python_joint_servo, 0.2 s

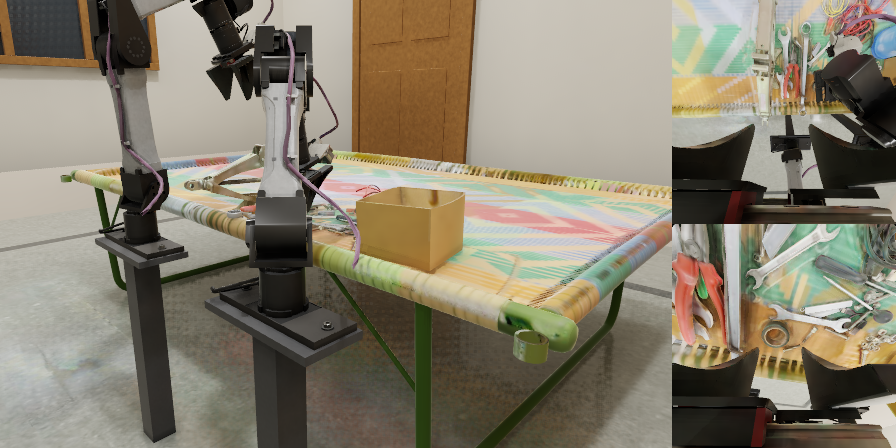R joints 49 129 111 -61 8 33, 304 110 56, 23 6 -97, 26 -97 0, 68. L joints 11 85 110 -88 6 10, 273 271 300, 46 -2 -89, -2 -100 1, 87. Camera -369 -711 283, 68 69 -25, 71 -70 0
right.servo_j([0.849, 2.245, 1.933, -1.057, 0.137, 0.576])
right.gripper.move(0.068)
left.servo_j([0.185, 1.492, 1.925, -1.534, 0.104, 0.183])
left.gripper.move(0.087)

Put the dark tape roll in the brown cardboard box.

right.servo_j([0.858, 2.267, 1.909, -1.021, 0.143, 0.585])
